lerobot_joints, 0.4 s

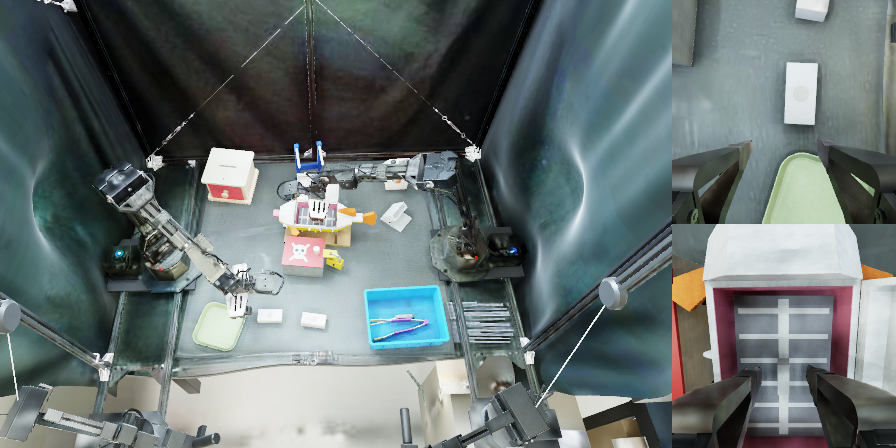R joints -16 22 -2 3 59 -10, 125 -1 86, 2 17 -98, 99 -11 0, 33. L joints -39 -6 40 16 44 -49, -165 196 76, 2 -29 -96, -100 0 -2, 56. Camera -690 -14 1340, 53 -3 -85, -4 -100 1
{"right_j1.pos": -16.5, "right_j2.pos": 21.6, "right_j3.pos": -2.2, "right_j4.pos": 2.8, "right_j5.pos": 59.5, "right_j6.pos": -10.5, "right_grip.pos": 54, "left_j1.pos": -38.6, "left_j2.pos": -5.6, "left_j3.pos": 39.7, "left_j4.pos": 16.1, "left_j5.pos": 44.5, "left_j6.pos": -48.8, "left_grip.pos": 91}

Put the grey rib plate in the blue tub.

{"right_j1.pos": -16.5, "right_j2.pos": 21.6, "right_j3.pos": -2.2, "right_j4.pos": 2.8, "right_j5.pos": 59.5, "right_j6.pos": -10.5, "right_grip.pos": 52, "left_j1.pos": -38.8, "left_j2.pos": -2.6, "left_j3.pos": 38.5, "left_j4.pos": 16.2, "left_j5.pos": 41.5, "left_j6.pos": -48.8, "left_grip.pos": 92}
